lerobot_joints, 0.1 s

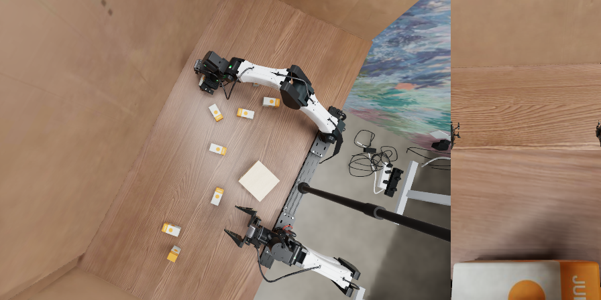R joints -1 149 123 -32 -5 -7, 630 -250 18, 56 8 -82, 13 -99 -1, 91. L joints 0 0 2 -5 0 1, 245 248 197, 100 -1 -6, -1 -100 -3, 91. Camera 366 72 964, 3 -6 -100, -90 -44 0
{"right_j1.pos": -1.1, "right_j2.pos": 148.8, "right_j3.pos": 123.0, "right_j4.pos": -32.3, "right_j5.pos": -5.1, "right_j6.pos": -6.7, "right_grip.pos": 100, "left_j1.pos": -0.5, "left_j2.pos": 0.0, "left_j3.pos": 2.2, "left_j4.pos": -5.1, "left_j5.pos": -0.5, "left_j6.pos": 1.3, "left_grip.pos": 100}

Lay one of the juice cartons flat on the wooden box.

{"right_j1.pos": -1.4, "right_j2.pos": 148.5, "right_j3.pos": 122.9, "right_j4.pos": -31.8, "right_j5.pos": -5.0, "right_j6.pos": -6.6, "right_grip.pos": 100, "left_j1.pos": -0.5, "left_j2.pos": 0.0, "left_j3.pos": 2.2, "left_j4.pos": -5.1, "left_j5.pos": -0.5, "left_j6.pos": 1.3, "left_grip.pos": 100}
